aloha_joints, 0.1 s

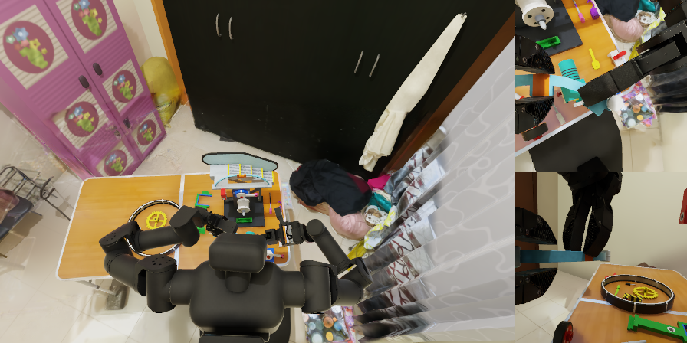R joints -11 -42 29 -101 -106 66 12, 256 7 259, -12 97 -20, 11 -19 -98, 30. L joints -43 55 -65 -146 -10 55 -67, 288 62 266, 1 -41 -91, -91 37 -17, 29. Camera -142 -42 1521, 52 -1 -85, 2 -100 2
[-0.747, 0.964, -1.137, -2.544, -0.181, 0.954, -1.174, 0.27, -0.191, -0.730, 0.512, -1.770, -1.847, 1.155, 0.209, 0.29]

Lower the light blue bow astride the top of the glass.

[-0.746, 0.964, -1.137, -2.544, -0.181, 0.954, -1.174, 0.00, -0.191, -0.719, 0.517, -1.770, -1.846, 1.149, 0.200, 0.29]
